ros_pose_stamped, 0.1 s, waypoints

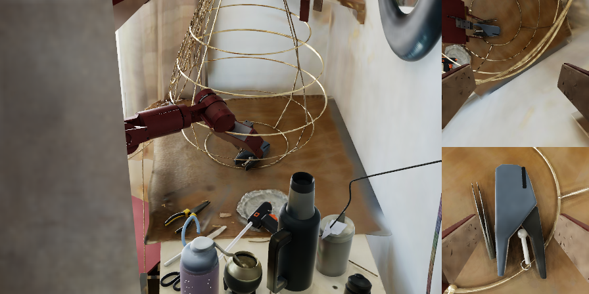R 304 213 44, 10 58 -81, 99 -14 2, 65. L 378 385 404, -1 -2 -100, -3 100 -2, 74. Camera 1057 -1087 1084, -45 69 -57, 84 54 0
right_pose: {position: {x: 0.3043, y: 0.2134, z: 0.0438}, orientation: {x: -0.717, y: -0.624, z: -0.241, w: 0.196}}
right_gripper: {position: 0.0649}
left_pose: {position: {x: 0.3778, y: 0.3855, z: 0.4041}, orientation: {x: 0.017, y: -1.000, z: 0.009, w: 0.005}}
left_gripper: {position: 0.0740}

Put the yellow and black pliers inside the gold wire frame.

right_pose: {position: {x: 0.3012, y: 0.2142, z: 0.0486}, orientation: {x: -0.705, y: -0.634, z: -0.242, w: 0.205}}
right_gripper: {position: 0.0645}
left_pose: {position: {x: 0.3778, y: 0.3855, z: 0.4040}, orientation: {x: 0.017, y: -1.000, z: 0.009, w: 0.005}}
